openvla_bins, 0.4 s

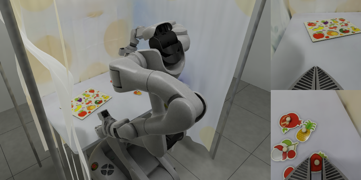R -96 -145 1761, -31 85 43, -36 -53 77, 25. L -211 211 1168, -49 14 86, 79 -35 51, 0. Base. Camera 895, 0 -83 -56

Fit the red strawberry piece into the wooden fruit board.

127 128 128 128 128 130 51 128 128 128 128 128 128 0 128 128 128
